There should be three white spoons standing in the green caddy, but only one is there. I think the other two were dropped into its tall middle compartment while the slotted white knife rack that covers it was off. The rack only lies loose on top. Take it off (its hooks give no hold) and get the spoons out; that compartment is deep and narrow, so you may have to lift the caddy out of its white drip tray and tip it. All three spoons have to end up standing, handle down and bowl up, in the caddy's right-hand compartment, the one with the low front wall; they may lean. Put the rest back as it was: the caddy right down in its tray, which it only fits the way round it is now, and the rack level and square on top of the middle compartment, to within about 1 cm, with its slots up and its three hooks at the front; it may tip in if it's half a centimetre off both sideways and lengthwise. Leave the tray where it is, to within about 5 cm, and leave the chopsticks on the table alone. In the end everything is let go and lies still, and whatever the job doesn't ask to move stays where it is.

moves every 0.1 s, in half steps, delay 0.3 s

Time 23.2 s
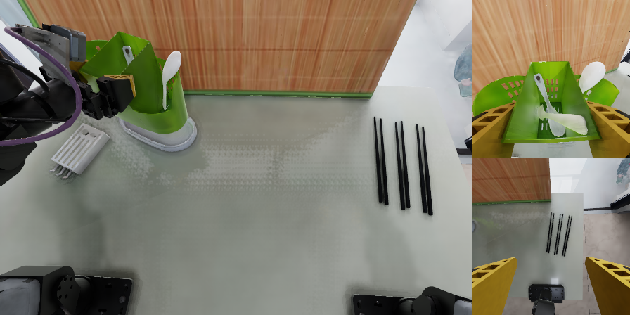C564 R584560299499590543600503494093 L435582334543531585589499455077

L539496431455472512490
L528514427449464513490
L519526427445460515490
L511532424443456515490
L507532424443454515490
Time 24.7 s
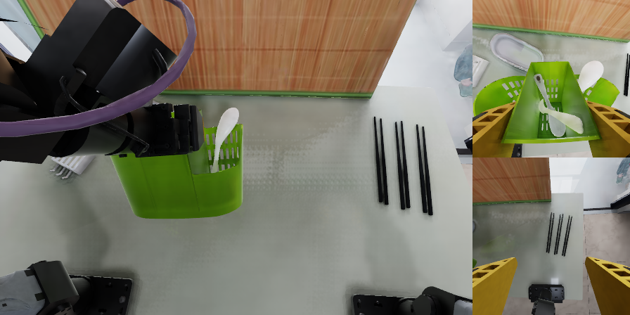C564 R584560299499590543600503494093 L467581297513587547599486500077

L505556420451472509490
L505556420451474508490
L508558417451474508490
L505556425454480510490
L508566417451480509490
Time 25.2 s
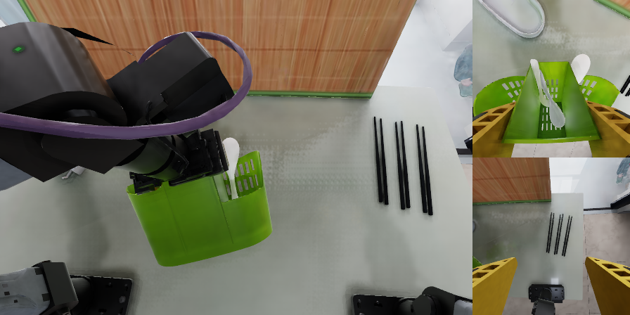C564 R584560299499590543600503494093 L475589286510596526596484523077

L508572413448478507490
L502570420451482509490
L507578415448480507490
L514580412444478502490
L506568422453482504490
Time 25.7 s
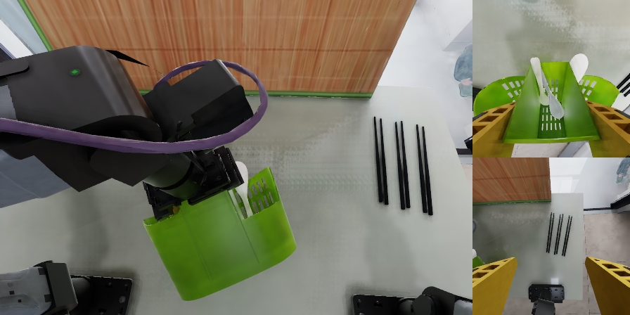C564 R584560299499590543600503494093 L481595277514599509591484537077

L502560428450482501490
L501550436446478497490
L493548443439478493490
L484542452437480492490
L477538469438488489490
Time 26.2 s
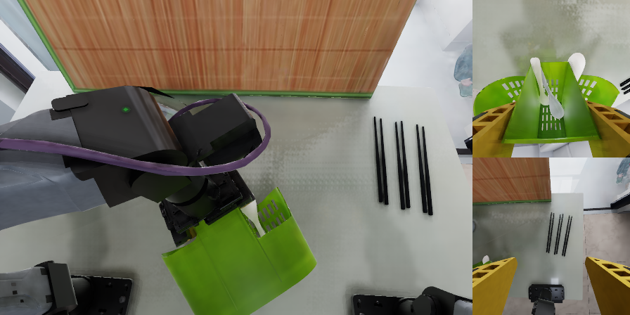C564 R584560299499590543600503494093 L486603268522597492585485550077

L474534472437496488490
L470534474436502486490
L469532471434508482490
L471526463440512484490
L474520453445512486490
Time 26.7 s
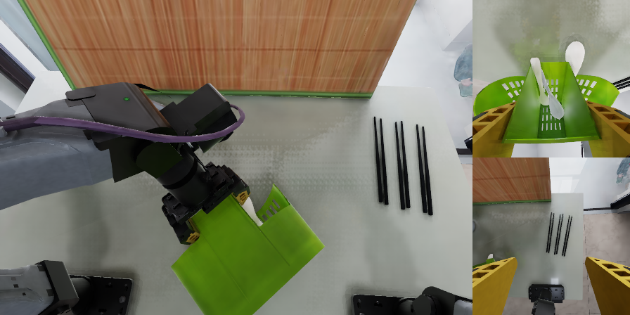C564 R584560299499590543600503494093 L486607270536590474576488563077

L477510442453512493490
L478504438457508498490
L486504423460508503490
L493508410459508506490
L508510390457512507490
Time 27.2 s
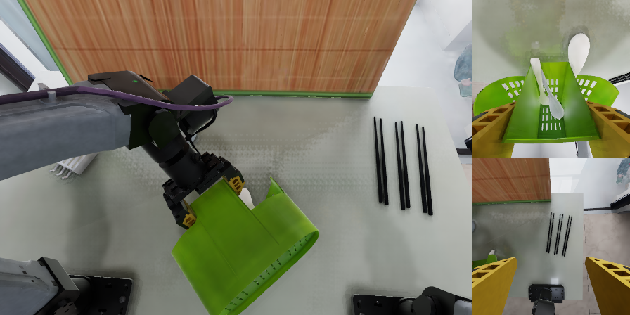C564 R584560299499590543600503494093 L485610275545581462577486562077

L521512375457514507490
L530506371460514508490
L526504382462512509490
L511504406465506510490
L504504419468506513490
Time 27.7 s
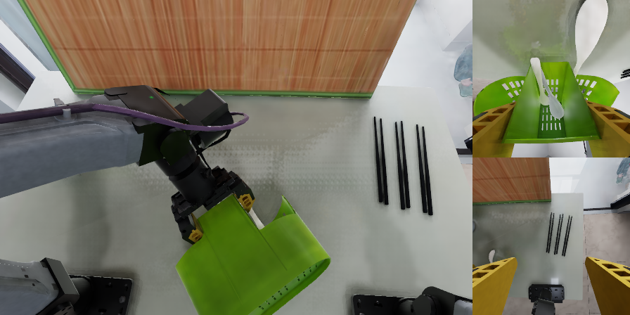C564 R584560299499590543600503494093 L490610266543579455582487556077

L500502425469506514490
L498502426472510515490
L498500430472510515490
L499498441475508516490
L495500447475506516490
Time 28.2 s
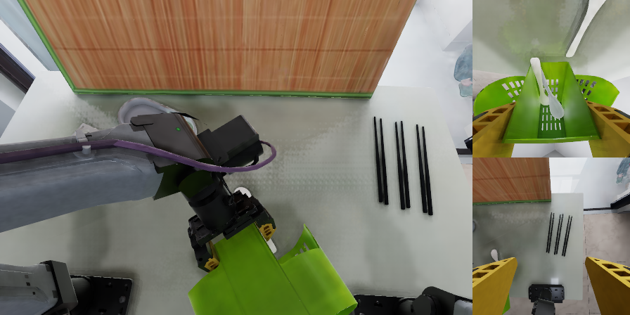C564 R584560299499590543600503494093 L497610255540577450586488550077

L492502449475506516490
L488504450475506518490
L489504452475508518490
L487504453475506518490
L482508456476506520490
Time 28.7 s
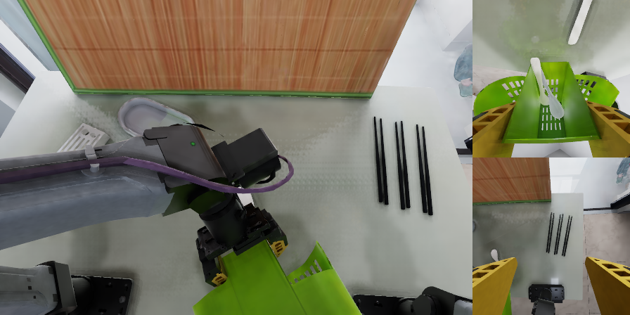C564 R584560299499590543600503494093 L500608250538577448588487546077

L476510458476504520490
L475510461476504520490
L474510464476502520490
L475510465476502520490
L475510465476502520490
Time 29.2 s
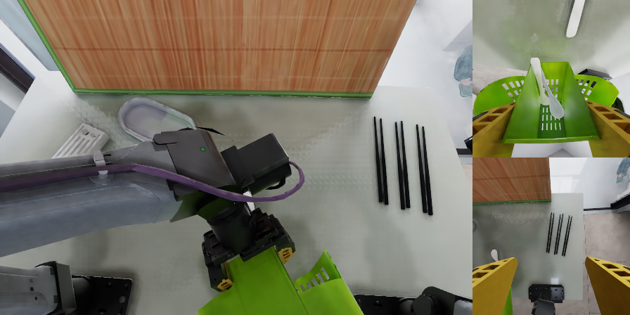C564 R584560299499590543600503494093 L502607248537577447589486543077

L473510466476502520490
L472510464476502520490
L472510464476502520490
L472510464476502520490
L472510464476502520490
L472510464476502520490
L473506466478502519490
L475502470479502516490
L480496476484500512490
L483494483487500510490
L484496485489500510490
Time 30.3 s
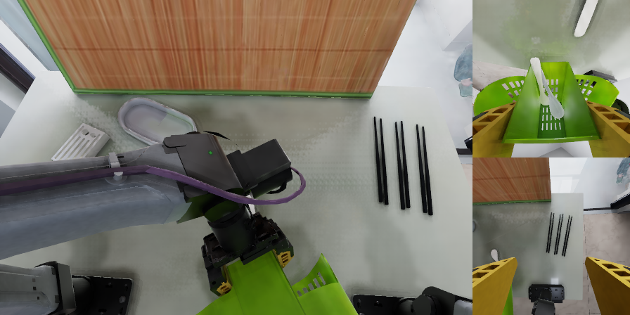C564 R584560299499590543600503494093 L501609246533576444590492543077

L484496485491500509490
L484496485491500509490
L484496485491500509490
L484496485490502507490
L485496487490502507490
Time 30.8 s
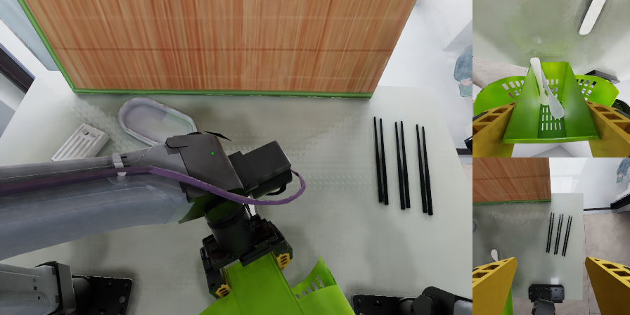C564 R584560299499590543600503494093 L501609245532575443590494543077

L485496487490502507490
L485498487491502509490
L485498487491502509490
L485496487493502508490
L483496488492502506490
L483496488492502506490
L477492493494500507490
L470490503496498506490
L451480523502494504490
L435470539507490501490
L435470537507492501490
L422474536510492502490
L412486534508492503490
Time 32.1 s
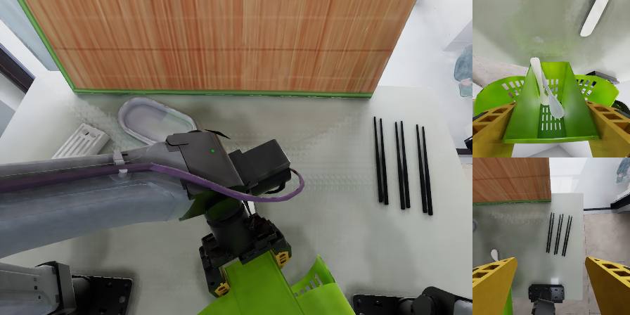C564 R584560299499590543600503494093 L500608247533575443589495545077

L412494530507492506490
L407494537506488504490
L406496535504488500490
L410500529501490502490
L407500528500490500490
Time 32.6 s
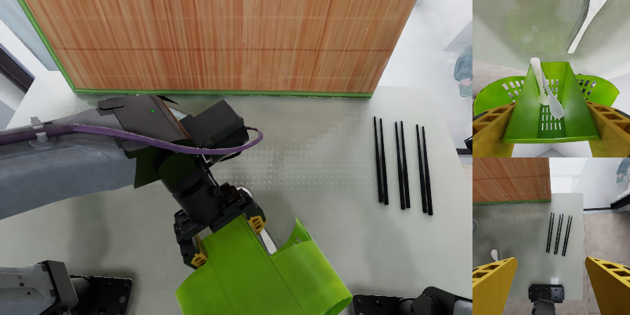C564 R584560299499590543600503494093 L491603258543576452583488554077

L408500525499490498490
L413500516497490499490
L414496514496490495490
L416496513494490492490
L425498504491492491490
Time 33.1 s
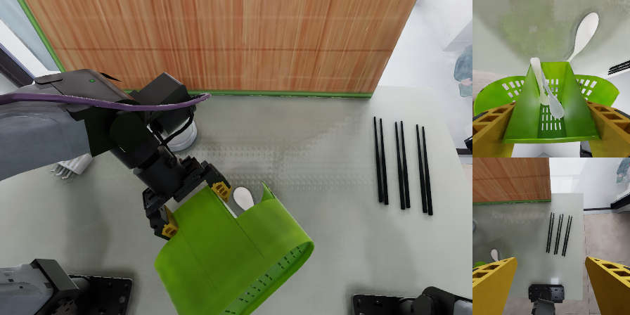C564 R584560299499590543600503494093 L478603271551577461575482564077

L427498503489492485490
L428498501486492480490
L440498490483496482490
L446506488477496480490
L456508481475498479490
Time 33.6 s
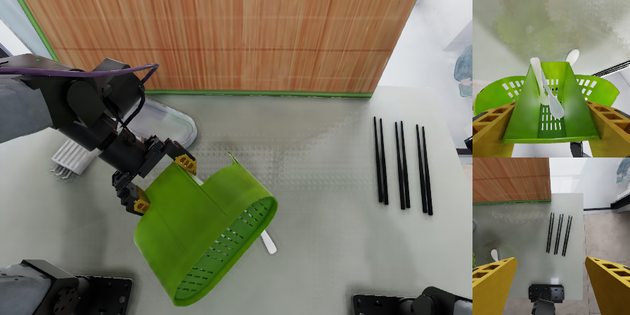C564 R584560299499590543600503494093 L465603282560575471565475572077

L465502477476498478490
L466500478476496476490
L475498474475498474490
L481498469471500476490
L487496468471500476490
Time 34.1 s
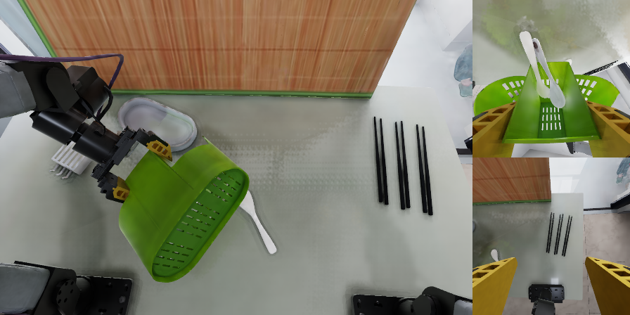C564 R584560299499590543600503494093 L455605288569567474557470576077

L491492467471500476490
L490490469471498476490
L492486468474498481490
L493484470474498481490
L493484470473498480490
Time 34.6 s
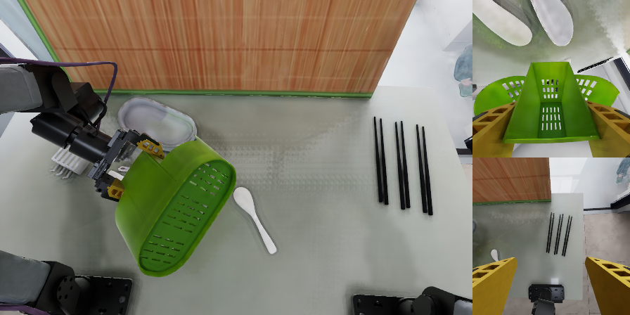C564 R584560299499590543600503494093 L451609289577557471553469579077

L492486473470498479490
L494482472473498484490
L497474470476498487490
L501470469478498490490
L501470469477498493490
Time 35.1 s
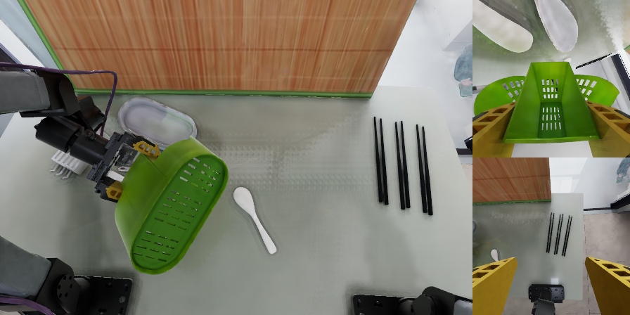C564 R584560299499590543600503494093 L450611290581549469550468581077

L499472470475498494490
L499472470475498494490
L499472470475498494490
L499472470475498494490
L499472470475498494490
L499474470475498494490
L499476470476498496490
L500478471479500497490
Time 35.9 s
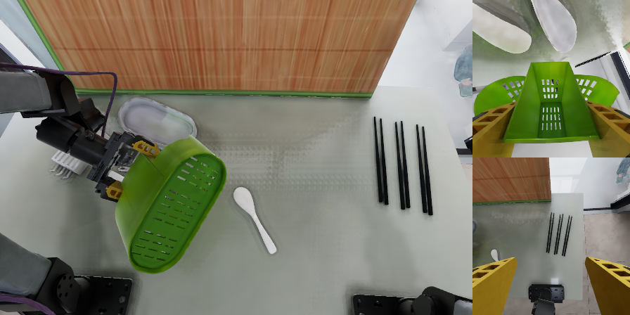C564 R584560299499590543600503494093 L450611290582548469549467580077

L501480473479500497490
L501482473480500496490
L502482475480500496490
L500484476479500499490
L500484476479500499490
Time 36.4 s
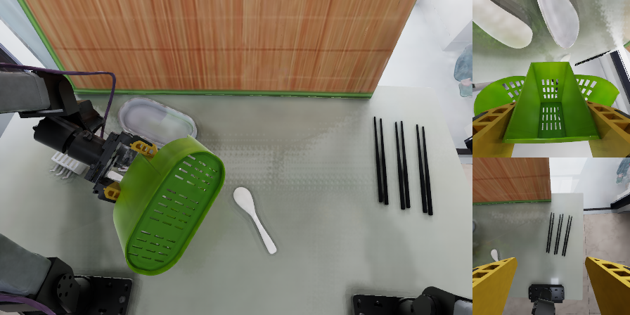C564 R584560299499590543600503494093 L449610289583546469549468581077

L500484476479500499490
L500484476479500499490
L500484476479500499490
L500484476479500499490
L501486478481500498490
L500488480484500499490
L500490485488500499490
